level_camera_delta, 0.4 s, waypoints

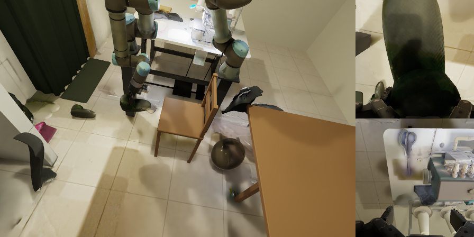R 625 387 1470, 3 89 46, -99 -3 13, 88. L -187 963 878, -32 95 -2, 5 -1 -100, 81. Camera 1536, 13 78 62, 99 -16 0

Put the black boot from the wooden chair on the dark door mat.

R500500500500500500501 L327547526500509500473
